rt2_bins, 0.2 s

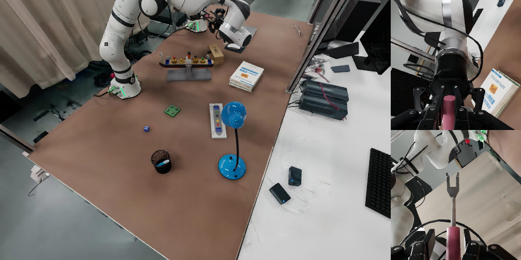R 349 -23 371, -86 50 1, -28 -46 -84, 43. L 352 -83 396, 94 2 -33, -28 -47 -84, 18. Camera 856 -1152 849, -28 52 -81, 88 47 -1

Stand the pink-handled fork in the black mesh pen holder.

0 140 121 127 128 128 128 130 128 128 128 128 128 128 255
